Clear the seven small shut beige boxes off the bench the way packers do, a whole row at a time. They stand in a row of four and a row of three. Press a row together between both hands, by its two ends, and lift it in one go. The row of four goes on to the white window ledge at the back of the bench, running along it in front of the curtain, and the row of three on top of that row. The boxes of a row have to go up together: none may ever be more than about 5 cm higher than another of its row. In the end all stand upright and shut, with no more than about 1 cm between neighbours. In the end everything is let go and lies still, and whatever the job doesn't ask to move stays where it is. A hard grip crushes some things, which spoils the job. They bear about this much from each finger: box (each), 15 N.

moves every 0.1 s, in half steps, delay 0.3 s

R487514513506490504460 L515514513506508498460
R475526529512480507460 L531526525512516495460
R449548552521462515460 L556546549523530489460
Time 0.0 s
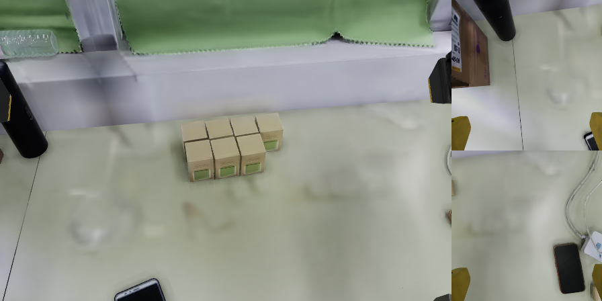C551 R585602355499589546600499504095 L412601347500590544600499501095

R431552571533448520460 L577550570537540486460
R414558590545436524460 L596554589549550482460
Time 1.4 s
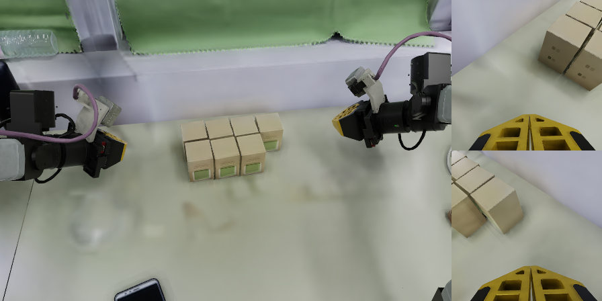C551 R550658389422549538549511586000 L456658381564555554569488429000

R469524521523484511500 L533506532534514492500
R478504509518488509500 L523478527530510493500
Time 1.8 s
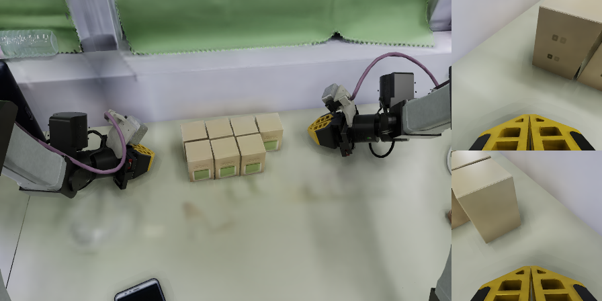C551 R544669396415541534538501593000 L463671385571546553562494422000

R486494495504492506500 L512478511512508495500
R486498493502494506500 L512482507510508496500
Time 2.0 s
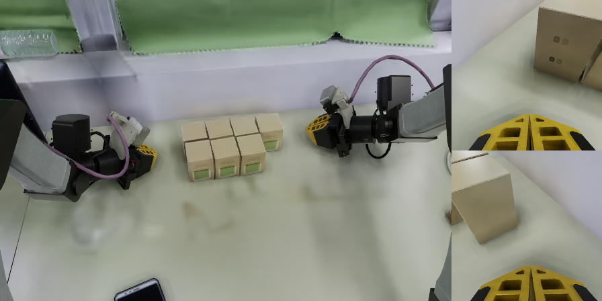C551 R543668397415539535537497593000 L464670387572543555562497421000

R486500491500494506500 L512484507508506496500
R488502491498494506500 L510488506508506496500
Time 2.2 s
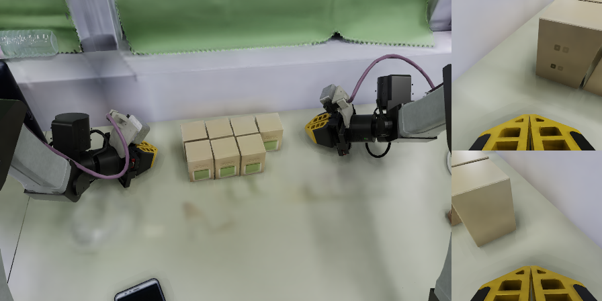C551 R543668397415538536537496593000 L464669387572542555562499421000

R492504492496496504500 L506494504504504498500
R498504496 L504498500
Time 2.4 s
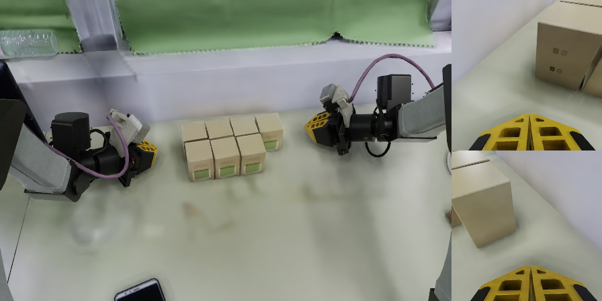C551 R543667397414537535536495593000 L464668388573540555561499420000

hold
hold
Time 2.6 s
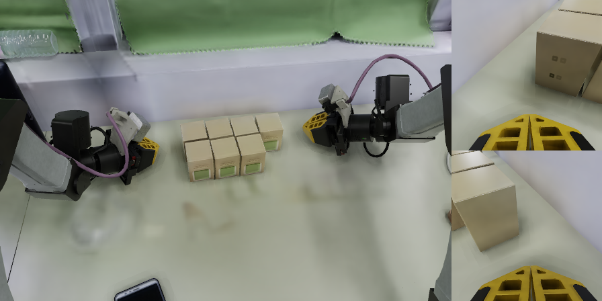C551 R542668396413536534534496594000 L465667388574539555559500420000

hold
R482490497500502498500 L514498507
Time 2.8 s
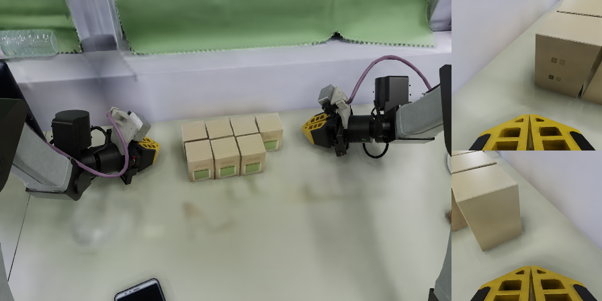C551 R542668396413535533534496594000 L465667388574538555559500419000

R464478496 L529496515496496502500
R448478496 L545492520498496500500
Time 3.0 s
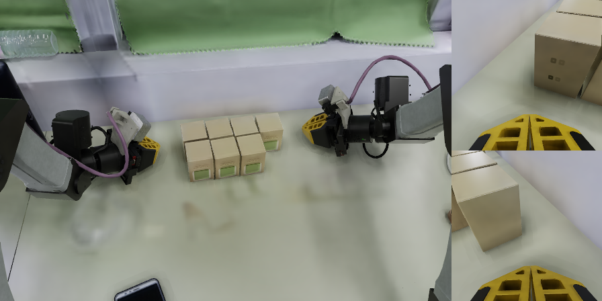C551 R542668396413535533534496594000 L465667388574538555559500419000

R444476497506506496500 L547498520498494500500
R460472506510508496500 L535508514496492500500
